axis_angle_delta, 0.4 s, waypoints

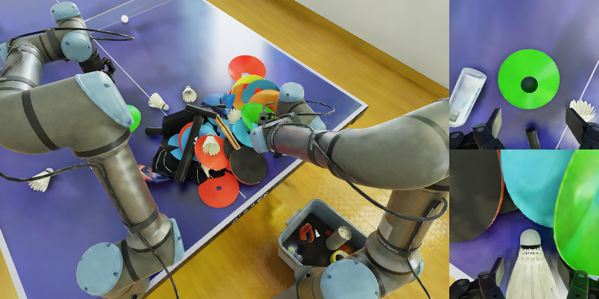R 520 -184 18, 0 0 -100, 100 -10 0, 76. L 636 508 184, -1 -1 -100, 90 -43 -1, 88. Camera -102 -10 922, 55 4 -83, 7 -100 0

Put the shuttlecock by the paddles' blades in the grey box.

right position: 0.0 0.0 0.0; rotation: -0.58 -0.07 0.81 0.2; gripper: 7.3
left position: 0.0 0.0 0.0
